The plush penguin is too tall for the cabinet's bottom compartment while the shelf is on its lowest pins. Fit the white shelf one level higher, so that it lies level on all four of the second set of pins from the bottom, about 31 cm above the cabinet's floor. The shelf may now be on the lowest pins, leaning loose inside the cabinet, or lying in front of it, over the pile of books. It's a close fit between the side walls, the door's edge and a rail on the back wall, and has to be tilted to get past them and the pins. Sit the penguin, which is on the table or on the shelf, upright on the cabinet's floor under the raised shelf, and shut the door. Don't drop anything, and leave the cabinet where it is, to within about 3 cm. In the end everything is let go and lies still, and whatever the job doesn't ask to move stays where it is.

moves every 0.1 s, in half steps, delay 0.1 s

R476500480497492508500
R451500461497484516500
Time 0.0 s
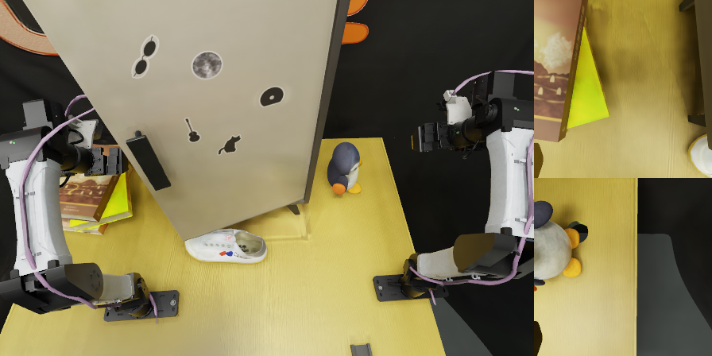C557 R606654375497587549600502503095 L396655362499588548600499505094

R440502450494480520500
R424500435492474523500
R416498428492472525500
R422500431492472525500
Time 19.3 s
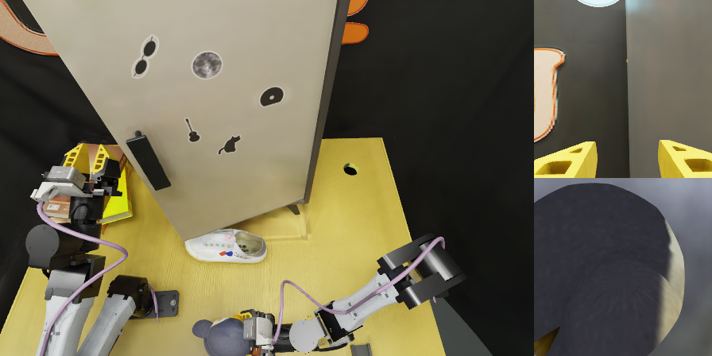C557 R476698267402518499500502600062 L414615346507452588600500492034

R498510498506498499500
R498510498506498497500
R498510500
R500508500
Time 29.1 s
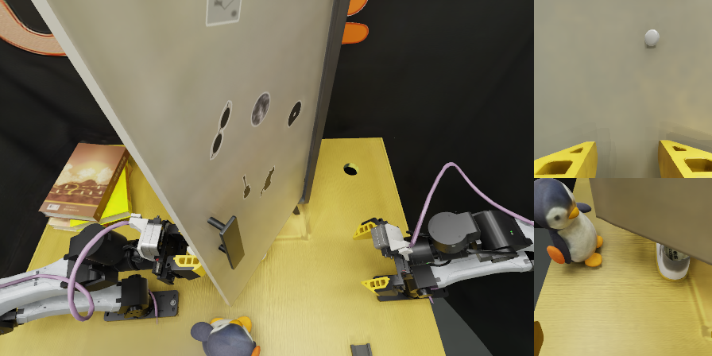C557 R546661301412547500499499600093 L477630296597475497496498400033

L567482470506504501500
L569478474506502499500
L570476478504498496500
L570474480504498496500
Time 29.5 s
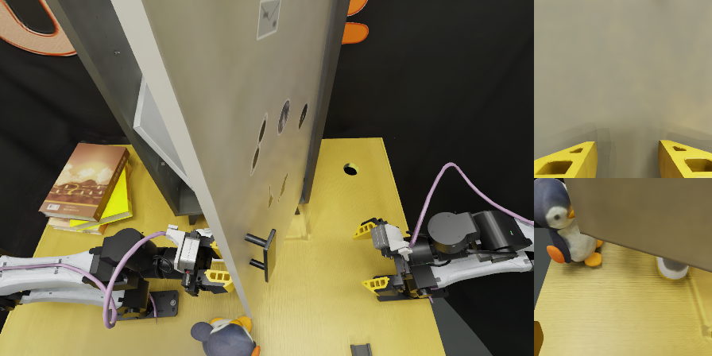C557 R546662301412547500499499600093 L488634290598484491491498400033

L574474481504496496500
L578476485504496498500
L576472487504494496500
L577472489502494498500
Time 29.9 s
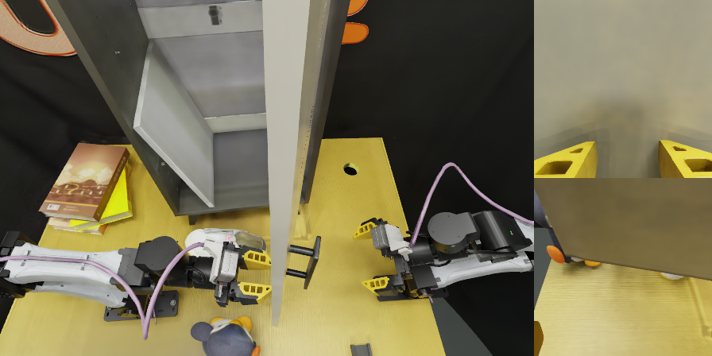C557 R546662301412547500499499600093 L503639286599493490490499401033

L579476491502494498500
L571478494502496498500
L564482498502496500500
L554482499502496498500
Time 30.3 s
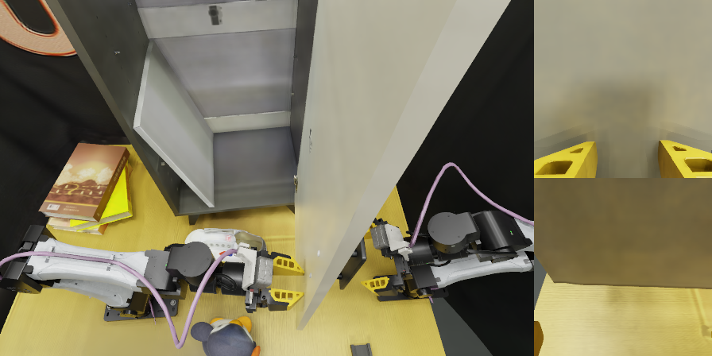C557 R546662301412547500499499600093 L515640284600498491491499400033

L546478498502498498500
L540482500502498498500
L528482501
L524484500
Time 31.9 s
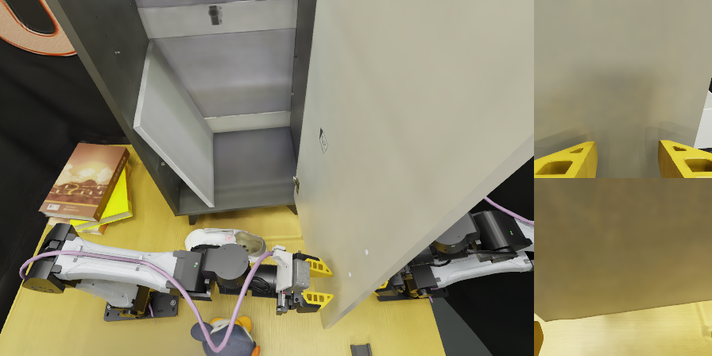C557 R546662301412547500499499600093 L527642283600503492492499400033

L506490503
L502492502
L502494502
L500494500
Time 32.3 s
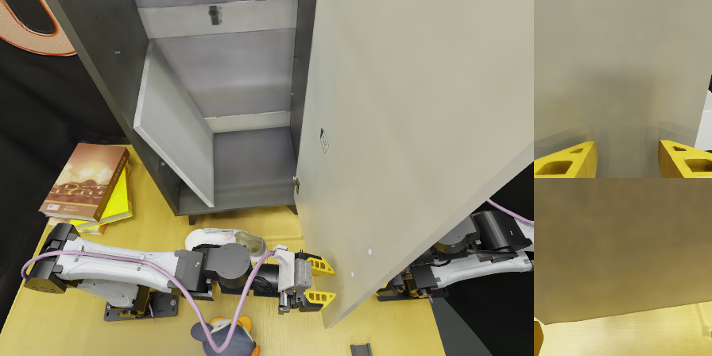C557 R546662301412547500499499600093 L528641283600503493493500400033

L500494500
L500494500
hold
hold
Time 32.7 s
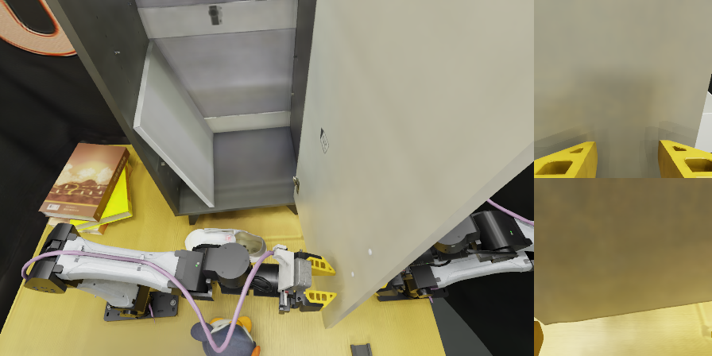C557 R546662301412547500499499600093 L528640283600502493493500400033

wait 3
L471504505500496500500
L441508509500492500500
L412514514500488500500
L421510511500490500500
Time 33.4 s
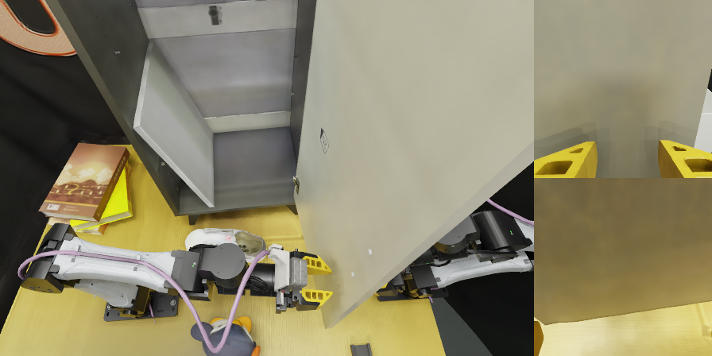C557 R546662301412547500499499600093 L525640284600501495495500400033

L424512519500486502500
L427528528499482506500
L425548529501480510500
L422550539501472510500
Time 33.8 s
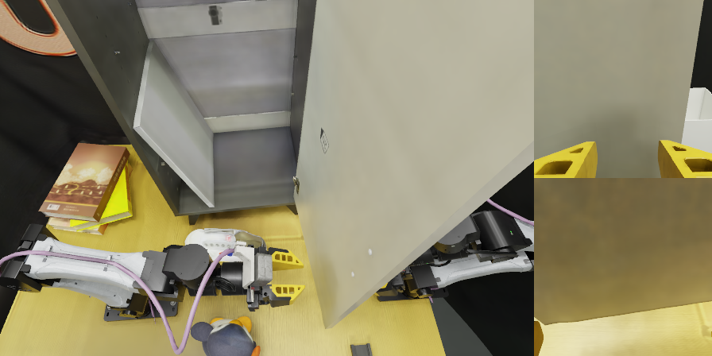C557 R546662301412547500499499600093 L513638287600497502502500400033

L423548551499464510500
L437548551501466510500
L438552559501460512500
L438556565501456512500
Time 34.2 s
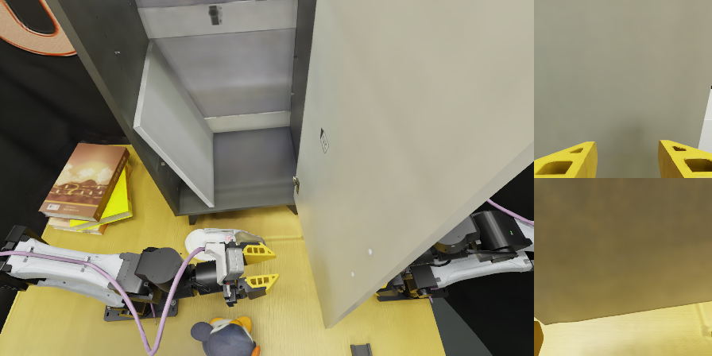C557 R546662301412547500499499600093 L502639293599496517516499401033

L445556555501462512500
L440554561501460512500
L436552564499456510500
L445550553499464510500
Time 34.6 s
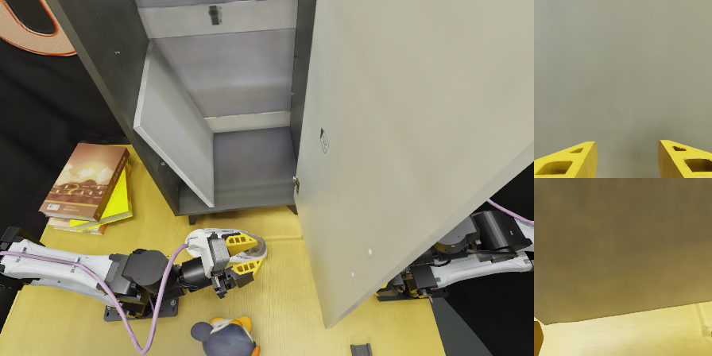C557 R546662301412547500499499600093 L495642300594496533533498405033

L441550557499460510500
L438550563497456508500
L449550552497464508500
L443548555495460506500
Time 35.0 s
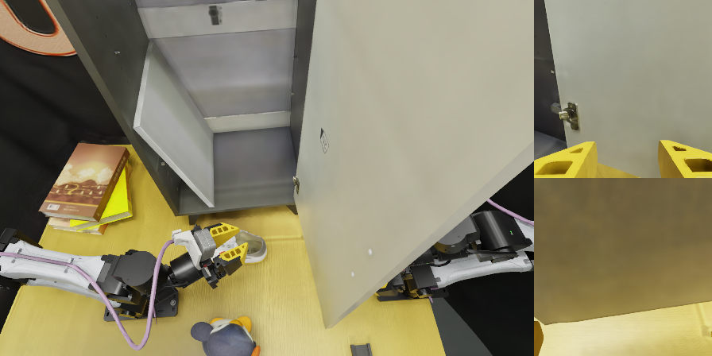C557 R546662301412547500499499600093 L485645309585496553553497415033

L438546559496456502500
L449542548496466502500
L443538553494462497500
L438532559492456495500
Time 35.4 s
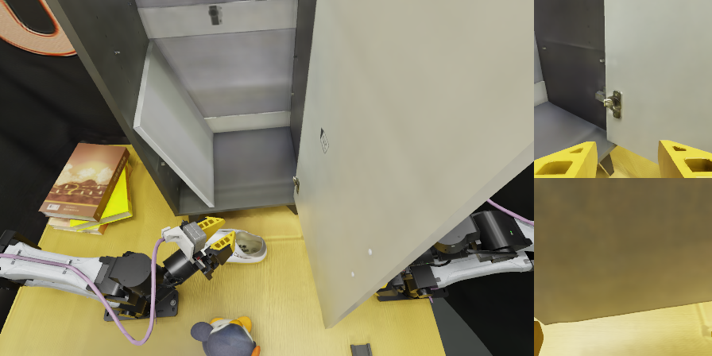C557 R546662301412547500499499600093 L478648316574496567567495426033

L427536570491448493500
L421538573491446491500
L419538573491444489500
L419538571491446489500
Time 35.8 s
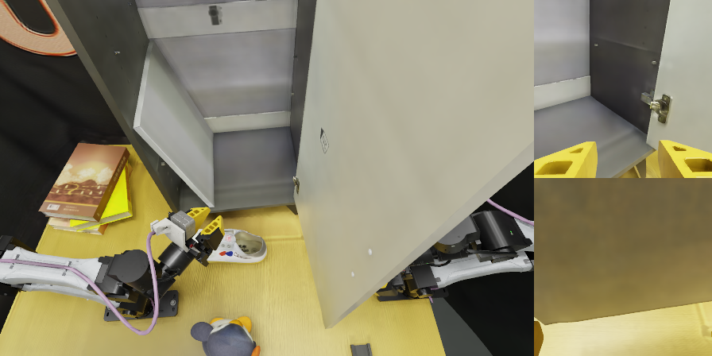C557 R546662301412547500499499600093 L468649326556495583582489444033

L441530549495462493500
L446530543495466493500
L452532538494470495500
L452534540494468497500
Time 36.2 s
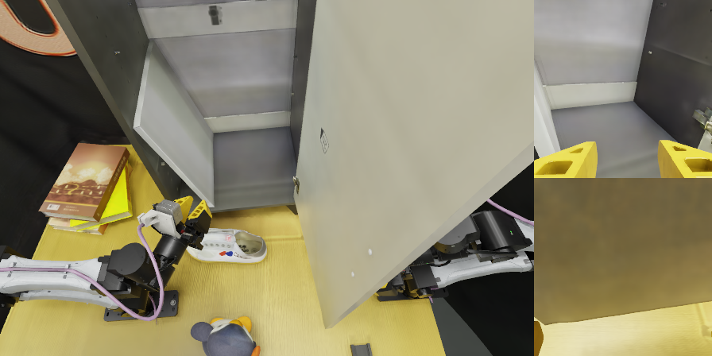C557 R546662301412547500499499600093 L459650334535494593592481464033

L465532527494478499500
L474532522496482502500
L478534520496484504500
L478536522496484504500
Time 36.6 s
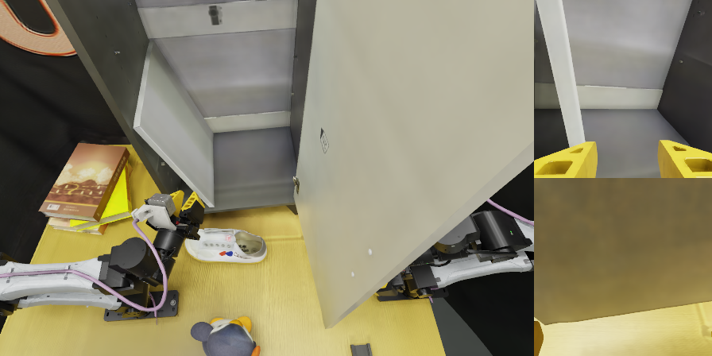C557 R546662301412547500499499600093 L454650339524495597594477475033

L480536518496486504500
L482534516496488504500
L483534514495490506500
L483534514495490506500
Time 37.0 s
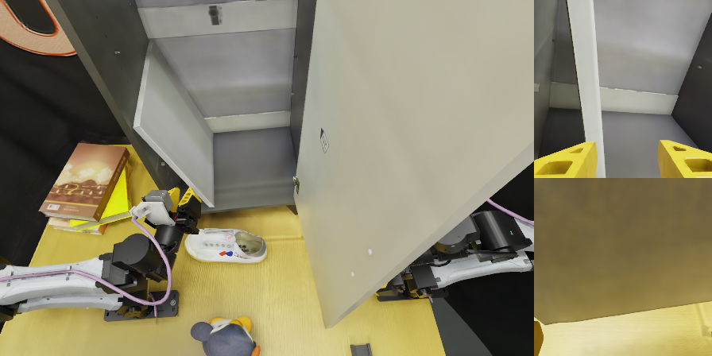C557 R546662301412547500499499600093 L450651342515495599595474484033

L485534515495490506500
L489534511495492508500
L493534505497496510500
L498532502497498510500
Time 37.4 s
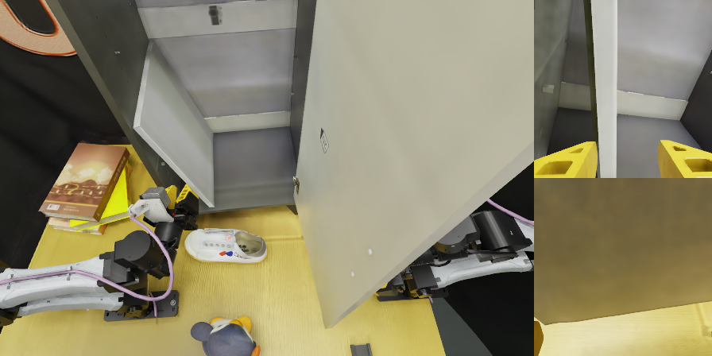C557 R546662301412547500499499600093 L448651344511495599595472489033

L498530502497498510500
L498530502497500510500
L498530502497500510500
L498526502497500510500
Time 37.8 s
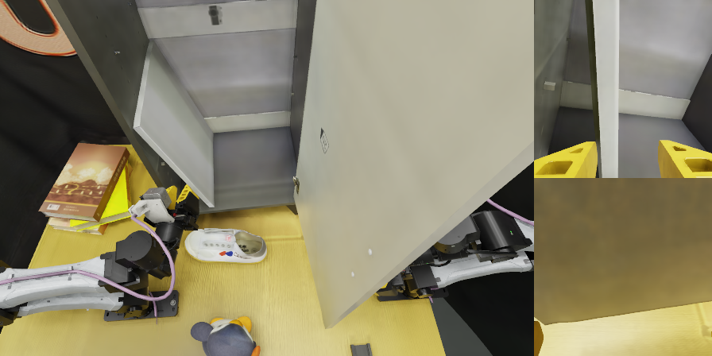C557 R546662301412547500499499600093 L448653344510496599596473489033

L498516502497500508500
L500508500
hold
hold
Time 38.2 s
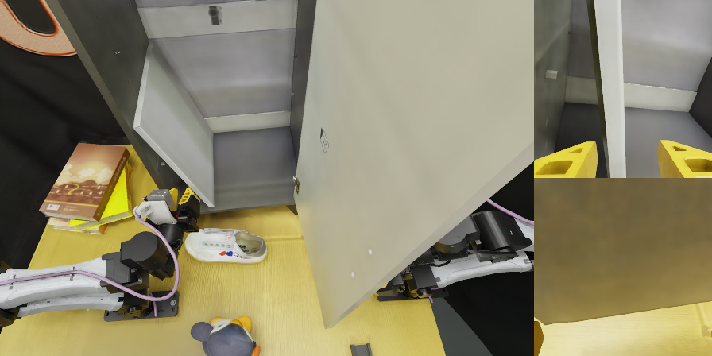C557 R546662301412547500499499600093 L448656344510498600597477490033

hold
hold
hold
L499498516500490498500
L497496532500478498500
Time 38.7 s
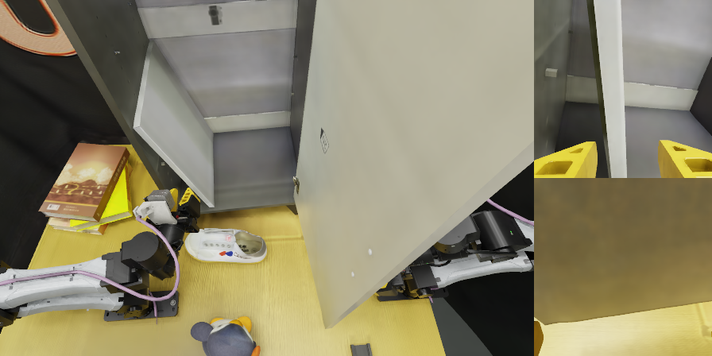C557 R546662301412547500499499600093 L448656344509498600597477490033

L496494546502470498500
L495488550502466496500
L491472553505474488500
L487462555505480486500
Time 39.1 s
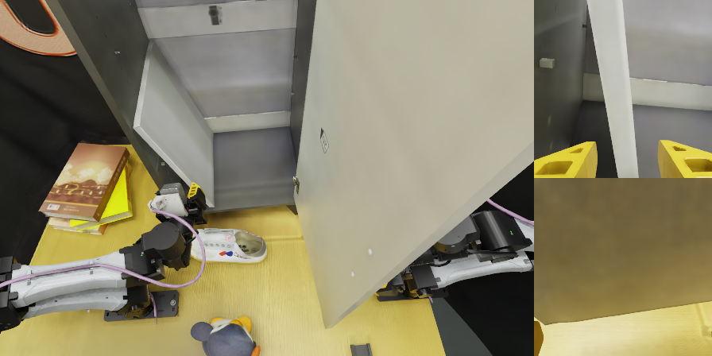C557 R546662301412547500499499600093 L449660352496500600599484504033

L489458537508490483500
L499466534507498487500
L507474535505504488500
L507476539505504490500
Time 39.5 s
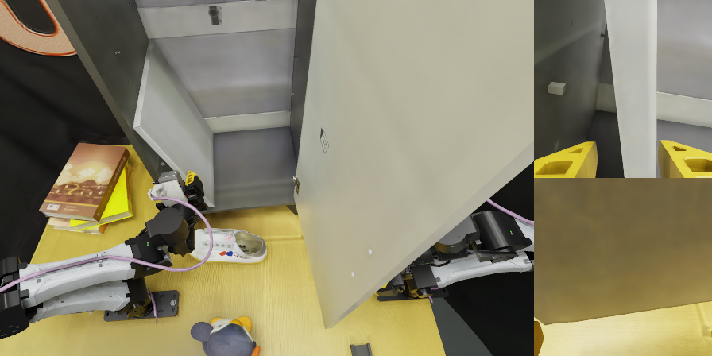C557 R546662301412547500499499600093 L445659358487499599597481512033

L510474527505504490500
L510474521505504492500
L510474519505504492500
L506472523505504490500
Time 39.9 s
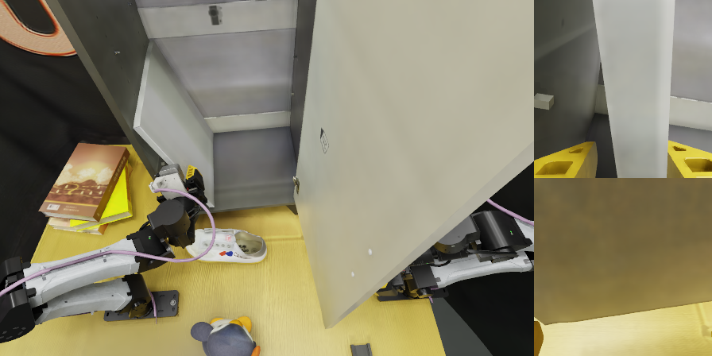C557 R546662301412547500499499600093 L445659362488500599597481512033

L506474523505502490500
L506474523505502492500
L508476523505504492500
L509476517507504493500
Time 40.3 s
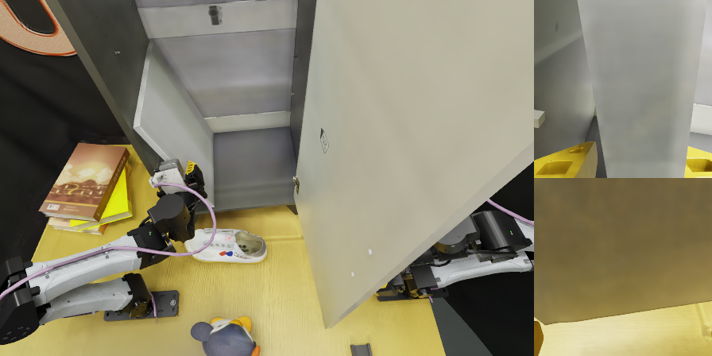C557 R546662301412547500499499600093 L445658365488500599597481512033

L509474511507502493500
L509474507507502493500
L508474505507502493500
L506472505507502493500
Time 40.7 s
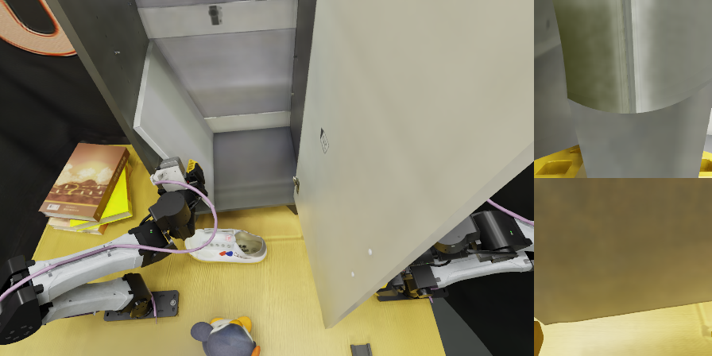C557 R546662301412547500499499600093 L445659367488500599597481512033

L506472505507500493500
L504476504505500494500
L502484502
L500494500
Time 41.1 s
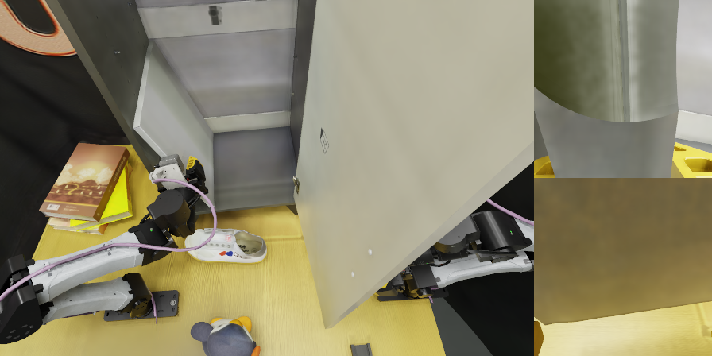C557 R546662301412547500499499600093 L446656367489498599597477510033

hold
hold
hold
L500500500500500500467
L500502500500500500466
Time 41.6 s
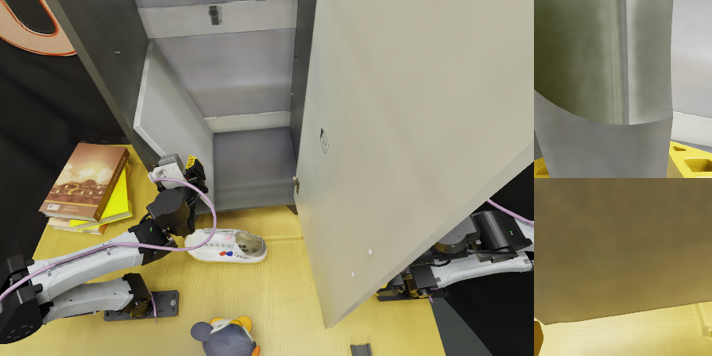C557 R546662301412547500499499600093 L446655367489498599597477511024

L500500500500500500484
L498502500500500502485
L498502500500500502485
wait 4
L509496495502500500490
L521490492502500498490
L533486487505502494490
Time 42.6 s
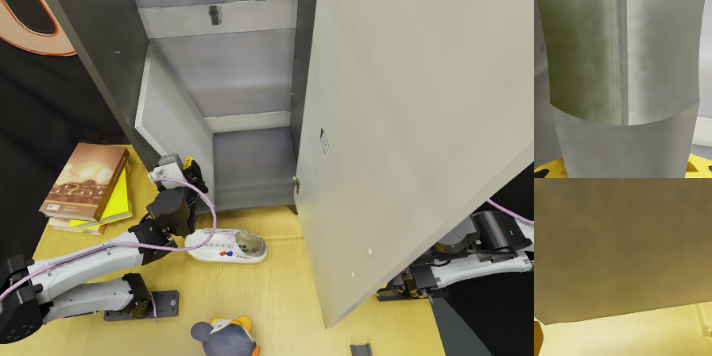C557 R546662301412547500499499600093 L446655367489498599597476510016

L541482486507502491490
L552482485507502485490
L562482486508504479490
L570484486509508473490
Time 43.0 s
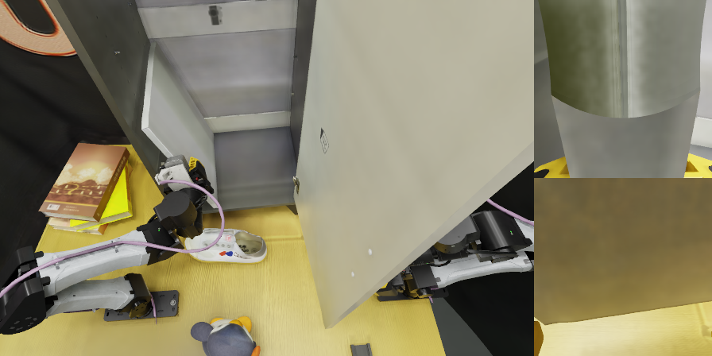C557 R546662301412547500499499600093 L450655366485497599596477514016

L574486487509510469490
L571490488510512461490
L571492492510512457490
L569496494512512453490
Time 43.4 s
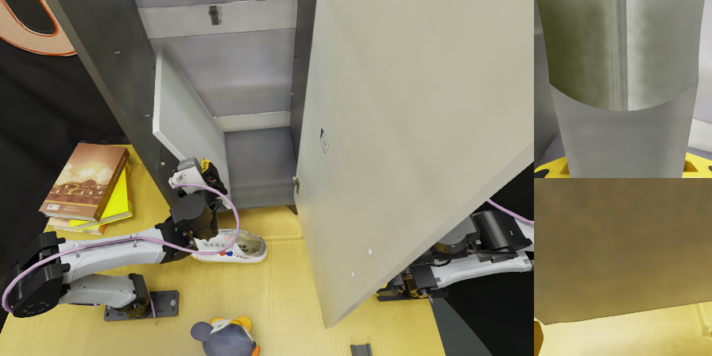C557 R546662301412547500499499600093 L458656365484496599594470514016

L571500496512510453490
L569502496512512453490
L565502496510512457490
L551496495509514467490
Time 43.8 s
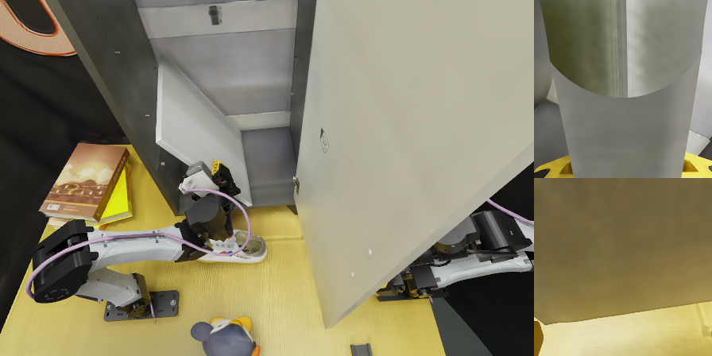C557 R546662301412547500499499600093 L465659366483495598587453513016

L547496494509512471490
L545494496509512473490
L545494496509512473490
L541490496508514481490
